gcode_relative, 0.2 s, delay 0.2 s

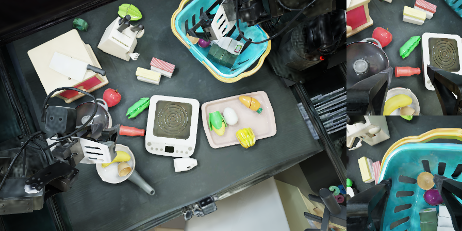R 167 -173 129, 45 56 -69, 51 -80 -32, 61. L -4 159 155, 42 -51 -75, -48 -83 29, 51. Camera -105 26 714, 11 -6 -99, -40 -92 1

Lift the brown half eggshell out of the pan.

T2 G91 G1 X-18.9 Y6.8 Z-5.0 A1.5 B5.4 C5.4 S49.1
